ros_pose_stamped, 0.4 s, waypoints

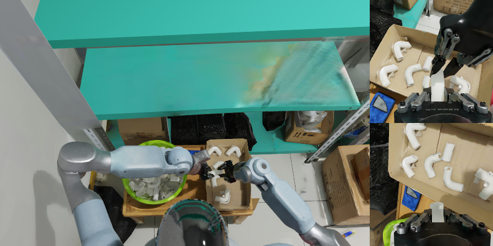R 425 -121 173, 31 38 -87, -88 -22 -41, 21. L 416 -91 178, 16 -46 -87, -95 -31 -1, 24. Camera -42 3 1428, 50 2 -87, 1 -100 -2
right_pose: {position: {x: 0.4254, y: -0.1207, z: 0.1726}, orientation: {x: -0.781, y: 0.571, z: -0.015, w: 0.254}}
right_gripper: {position: 0.0211}
left_pose: {position: {x: 0.4161, y: -0.0912, z: 0.1777}, orientation: {x: 0.783, y: -0.569, z: 0.207, w: 0.145}}
left_gripper: {position: 0.0240}

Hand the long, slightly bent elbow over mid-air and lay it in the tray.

right_pose: {position: {x: 0.4261, y: -0.1188, z: 0.1734}, orientation: {x: -0.781, y: 0.571, z: -0.014, w: 0.255}}
right_gripper: {position: 0.0000}
left_pose: {position: {x: 0.4151, y: -0.0905, z: 0.1777}, orientation: {x: 0.784, y: -0.568, z: 0.203, w: 0.146}}
left_gripper: {position: 0.0457}
